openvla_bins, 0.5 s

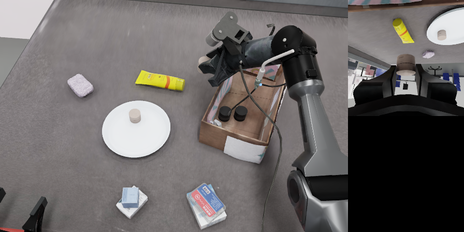R 79 -131 710, -61 -2 80, -55 73 -40, 33. L -312 164 597, 20 -74 64, -98 -20 7, 86. Camera 704, 0 -59 -81

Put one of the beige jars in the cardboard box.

179 111 152 132 142 149 81 128 128 128 128 128 128 255
